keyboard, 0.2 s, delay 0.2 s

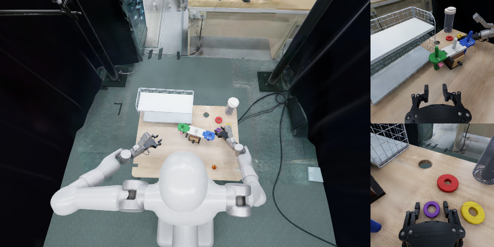R 259 1397 522, -41 47 78, 88 0 47, 52. L -188 1199 386, 64 47 60, 68 0 -73, 31. Camera 1415, -1 92 38, 100 1 0

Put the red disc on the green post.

R> d5 r6 s11 x1
